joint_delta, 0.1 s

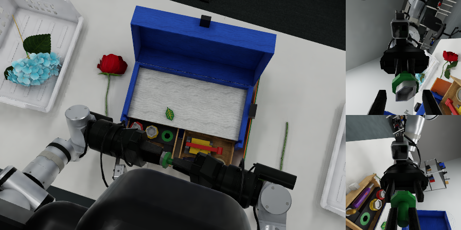R joints -3 -13 5 -108 -86 78 113, 211 -8 225, 4 97 -24, 37 21 91, 16. L joints -21 20 -14 -59 127 92 -75, 218 45 212, -3 -97 24, -37 -21 -91, 52. Camera 168 -9 1071, 19 6 -98, 30 -95 0

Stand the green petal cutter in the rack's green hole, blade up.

R500500500500500500500484 L499507472491518482505501
